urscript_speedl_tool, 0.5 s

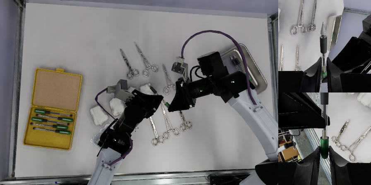R 207 704 23, -78 58 -23, 45 78 43, 15. L 159 706 55, 57 43 70, 30 -90 31, 7. Camera 850, 13 99 10, 99 -13 0

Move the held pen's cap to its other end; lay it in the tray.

speedl(in_tool([0.015, 0.000, 0.002, 0.02, 0.05, -0.05]), a=5) # right
rq_move(255) # right
speedl(in_tool([-0.010, 0.001, -0.001, 0.00, -0.02, 0.03]), a=5) # left
rq_move(255) # left
